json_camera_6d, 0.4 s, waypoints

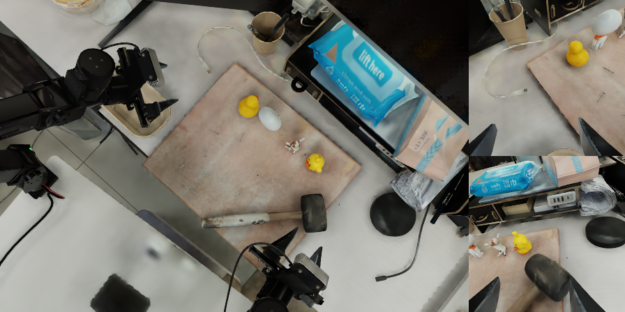R 140 168 865, 53 -72 44, 76 64 13, 56. L -143 -152 935, 77 -19 60, 32 94 -11, 75. Camera 1022, 0 -18 -98
{"right": {"position": [0.140, 0.168, 0.865], "rotation": [0.373, -0.266, -0.889, 0.759, 0.639, 0.127], "gripper": 0.056}, "left": {"position": [-0.143, -0.152, 0.935], "rotation": [0.550, -0.272, -0.790, 0.315, 0.943, -0.105], "gripper": 0.075}}

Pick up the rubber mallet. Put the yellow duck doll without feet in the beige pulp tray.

{"right": {"position": [0.076, 0.166, 0.887], "rotation": [0.710, -0.084, -0.699, 0.402, 0.863, 0.305], "gripper": 0.055}, "left": {"position": [-0.055, -0.139, 0.939], "rotation": [0.779, -0.028, -0.627, -0.054, 0.992, -0.112], "gripper": 0.074}}
